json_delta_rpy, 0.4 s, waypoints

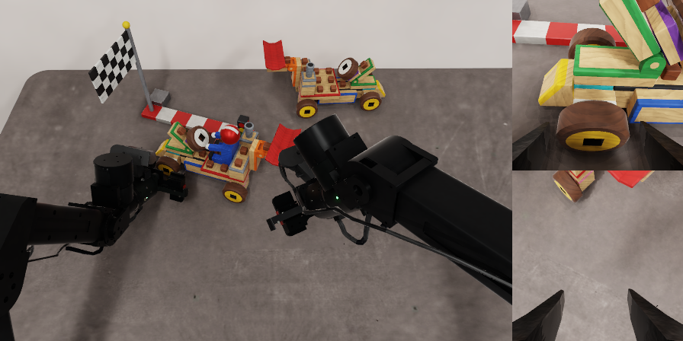R 335 -95 156, 36 22 -91, 42 -90 -6, 49. L 517 163 26, 79 -35 -50, -37 -93 6, 69. Camera 19 -5 714, 58 -3 -81, -4 -100 0

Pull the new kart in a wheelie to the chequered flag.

{"right": {"position": {"x": 0.1, "y": 0.0, "z": -0.2}, "rotation": {"roll": 0.0, "pitch": 0.0, "yaw": 0.1}}, "left": {"position": {"x": 2.0, "y": 0.2, "z": -1.0}, "rotation": {"roll": 0.5, "pitch": 0.0, "yaw": 0.3}, "grip": 0.68}}
